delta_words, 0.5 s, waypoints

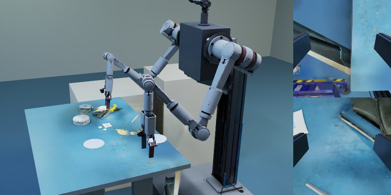R -250 807 2031, -9 99 -14, -20 12 97, 78. L 4 756 1351, -2 100 0, -37 0 93, 78. Camera 883, 0 34 94, 100 0 0

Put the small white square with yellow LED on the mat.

R left 36 down 15 near 142 tipaway 7 cw 7 tipright 6 L tipaway 0
